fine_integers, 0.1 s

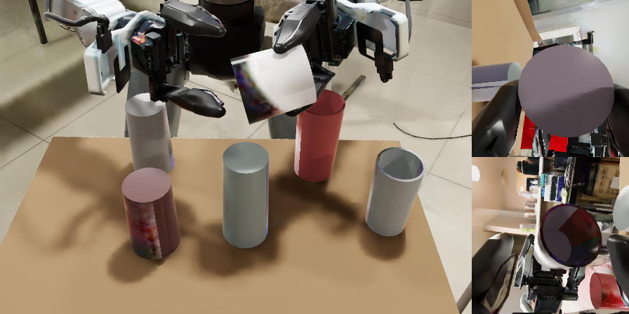R 366 -45 106, 70 71 1, 7 -6 -100, 74. L 379 31 106, 82 -56 -12, -1 -23 97, 63. Camera 806 -57 374, -75 5 -66, 8 100 -1
36621,-4456,10579,-15098,5411,-6771,7419,37948,3072,10604,16407,6639,8609,6325

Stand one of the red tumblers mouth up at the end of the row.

36722,-4145,11074,-14813,5643,-6363,7490,38506,3466,11036,15734,7034,8266,2290
